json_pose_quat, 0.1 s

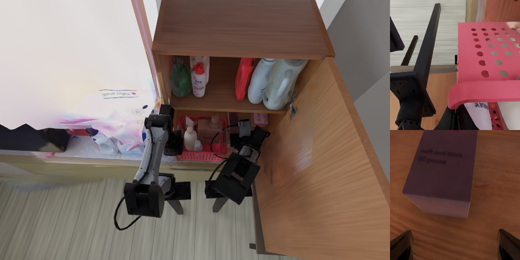R 257 -215 30, 74 11 -66, 13 -99 -2, 71. L 139 67 145, -3 -31 -95, 99 -10 0, 4. Camera -196 11 972, 46 -1 -89, -5 -100 -1
{"right": {"position": [0.257, -0.215, 0.030], "rotation": [0.035, -0.910, -0.058, -0.410], "gripper": 0.071}, "left": {"position": [0.139, 0.067, 0.145], "rotation": [0.105, 0.734, 0.661, -0.115], "gripper": 0.004}}

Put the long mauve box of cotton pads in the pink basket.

{"right": {"position": [0.261, -0.211, 0.033], "rotation": [0.036, -0.905, -0.072, -0.417], "gripper": 0.072}, "left": {"gripper": 0.000}}
